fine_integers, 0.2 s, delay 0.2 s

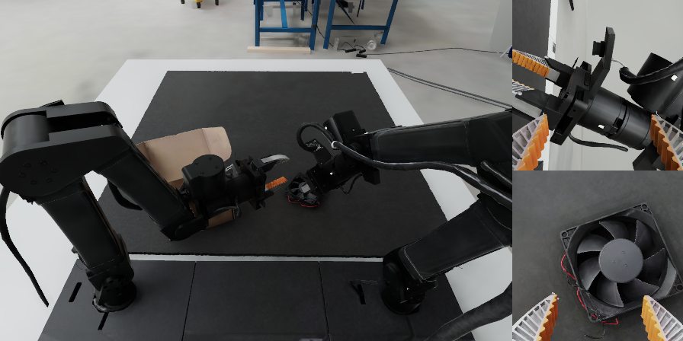R 275 -145 84, 38 31 -87, 59 -81 -3, 55. L 219 -54 188, 54 -84 -3, 2 -2 100, 61. Camera -214 -10 626, 70 2 -71, 2 -100 -1
27460,-14484,8366,-27298,-8754,-7091,5451,21908,-5379,18847,15475,4605,4382,6113

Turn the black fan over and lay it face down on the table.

29108,-14709,6860,-28250,-6105,-8687,5479,21911,-5382,18854,15493,4614,4379,6042
